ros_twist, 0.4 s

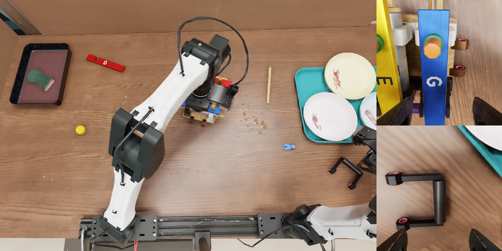R 179 -485 89, 1 0 -100, 68 -73 1, 52. L 370 13 122, 0 1 -100, -96 28 0, 51. Camera 63 38 795, 33 2 -95, -2 -100 -3

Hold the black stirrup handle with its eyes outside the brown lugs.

right_twist: {linear: {x: -0.004, y: -0.005, z: -0.021}, angular: {x: 0.01, y: 0.00, z: 0.02}}
right_gripper: {position: 0.052}
left_twist: {linear: {x: 0.001, y: -0.001, z: 0.002}, angular: {x: -0.01, y: 0.00, z: 0.00}}
left_gripper: {position: 0.052}
